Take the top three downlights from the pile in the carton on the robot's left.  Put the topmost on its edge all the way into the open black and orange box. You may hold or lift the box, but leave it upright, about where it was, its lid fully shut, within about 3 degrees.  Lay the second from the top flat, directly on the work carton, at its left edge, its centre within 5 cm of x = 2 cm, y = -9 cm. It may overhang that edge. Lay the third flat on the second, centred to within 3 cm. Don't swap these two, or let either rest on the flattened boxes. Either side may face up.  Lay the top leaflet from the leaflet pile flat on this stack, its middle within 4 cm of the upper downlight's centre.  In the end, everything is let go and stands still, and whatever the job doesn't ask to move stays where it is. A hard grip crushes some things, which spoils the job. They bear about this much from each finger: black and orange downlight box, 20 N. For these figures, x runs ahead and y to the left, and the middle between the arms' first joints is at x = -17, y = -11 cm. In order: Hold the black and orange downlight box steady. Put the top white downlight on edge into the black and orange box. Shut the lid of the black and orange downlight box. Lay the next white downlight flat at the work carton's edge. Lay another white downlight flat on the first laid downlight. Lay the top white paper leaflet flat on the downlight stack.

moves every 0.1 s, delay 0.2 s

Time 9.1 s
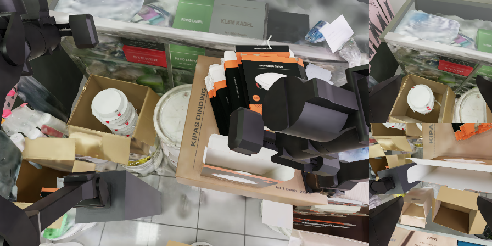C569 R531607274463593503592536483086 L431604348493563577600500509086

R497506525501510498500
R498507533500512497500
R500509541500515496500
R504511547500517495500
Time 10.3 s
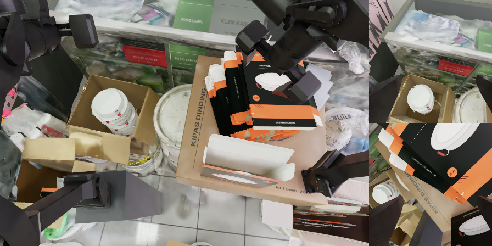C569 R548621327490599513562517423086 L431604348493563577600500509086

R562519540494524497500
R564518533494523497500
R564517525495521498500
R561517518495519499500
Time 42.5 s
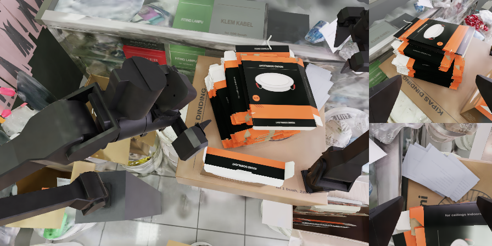C569 R608638349500600497496497400086 L508612307564561547559499420085

L495541560482467493500
L490545562483466491500
L483549562483465491500
L475553561484464490500
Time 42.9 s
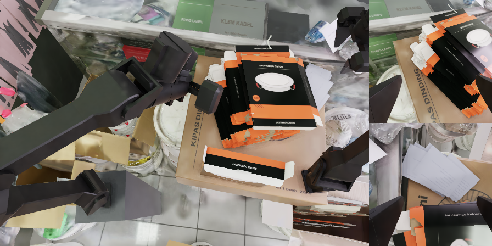C569 R608638349500600497496497400086 L507629331546570555587477457085

L467556558485462489500
L461560554486461489500
L455563548487461489500
L449564543489461488500
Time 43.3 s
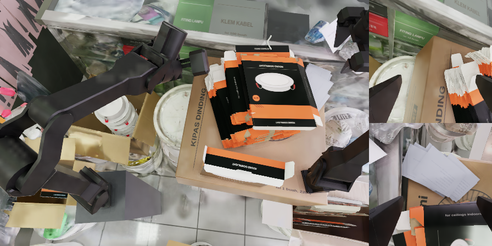C569 R608638349500600497496497400086 L497648352528576558592462506085

L444564536490461488500
L441565528491461489500
L439565520492461489500
L439563512494462489500
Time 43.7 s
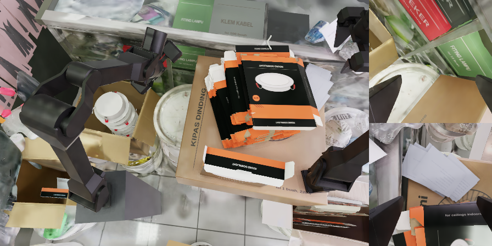C569 R608638349500600497496497400086 L472678369505584554563455564085

L441561505495464490500
L442558498495465491500
L446555492496467492500
L450551488498468493500
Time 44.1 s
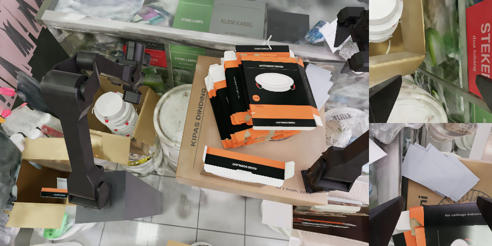C569 R608638349500600497496497400086 L448703371490588546516456588085

L454547484498470493500
L459542482499473494500
L465537481499477495500
L470531482499480496500
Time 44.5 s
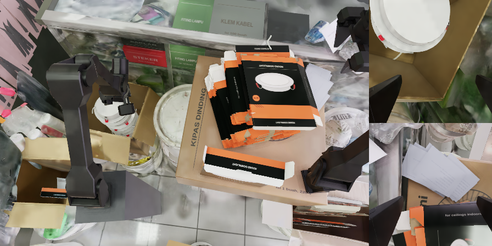C569 R608638349500600497496497400086 L430722365480591536473460587085

L476526482499483497500
L482521486500486498500
L487514490500490498500
L492508493500494499500
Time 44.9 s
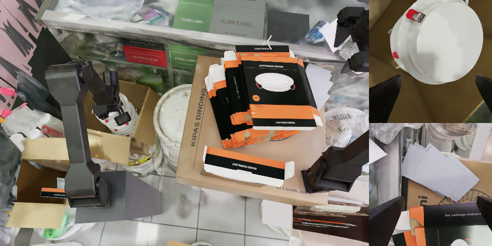C569 R608638349500600497496497400086 L420733358476592530451462579085

L497503498
hold
hold
hold
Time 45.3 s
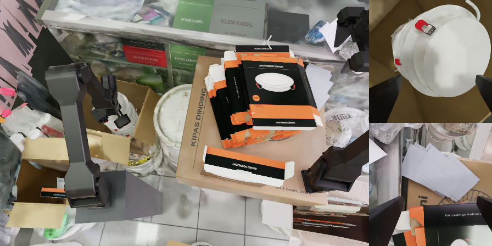C569 R608638349500600497496497400086 L418735356475593529447462576085

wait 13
L500506501
L499511502
L499511500
L498511500501500501500
L498513501
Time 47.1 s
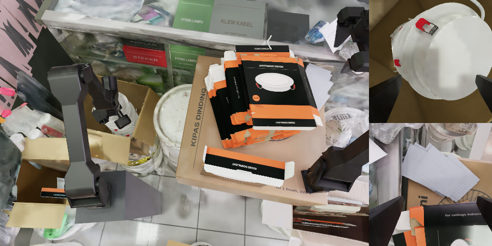C569 R608638349500600497496497400086 L418738357475592529447462576085

L499511500
L499510501
L499512500
L498511501504500504500
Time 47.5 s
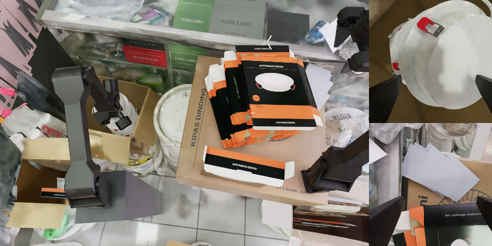C569 R608638349500600497496497400086 L417742357474592530447461575085

L498507502508500507500
L497505503510500508500
L496505503510500508500
L494505505510500509500
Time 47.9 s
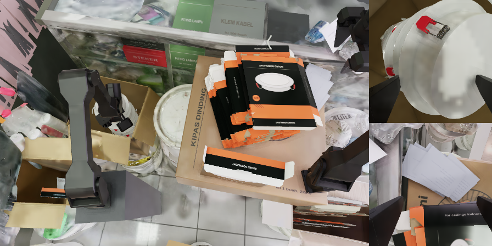C569 R608638349500600497496497400086 L416745358468587538450450571085

L495506506510500509500
L496503504506500505500
L499501501
L500502498500500500483
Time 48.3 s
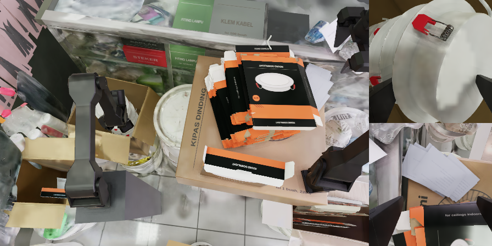C569 R608638349500600497496497400086 L414747361459577549457436564085

L501504496500500501483
L503502498500501500488
L502502495
L501498495496500498494
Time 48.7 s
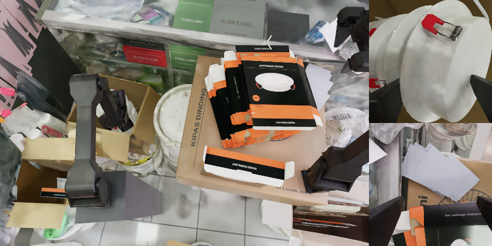C569 R608638349500600497496497400086 L414746362457575551457434562069

L502496496495500497494
L500493496496500497488
L500492496496500497489
L500489497497500498484
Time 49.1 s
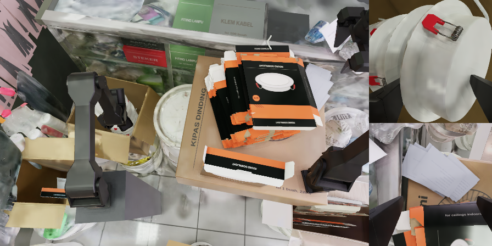C569 R608638349500600497496497400086 L414744362460578548455438564064

L501489495497501498489
L500487497499501500482
L500488496499500501488
L500488498501500502484
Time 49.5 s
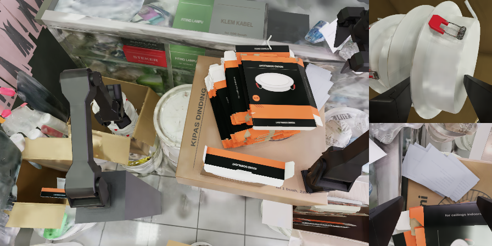C569 R608638349500600497496497400086 L414738362461579547454439565050

L498489499501500502488
L497491500501500502485
L497491502502500502488
L499496500501501501490
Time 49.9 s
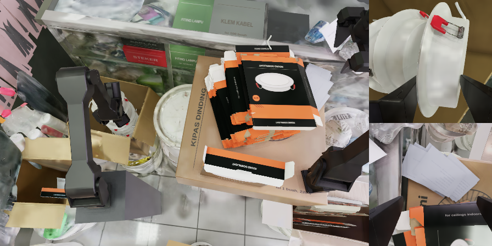C569 R608638349500600497496497400086 L413733363459577549456436564040

L500500497500501500492
L500501497499500500492
L501502497499500500492
L501502497
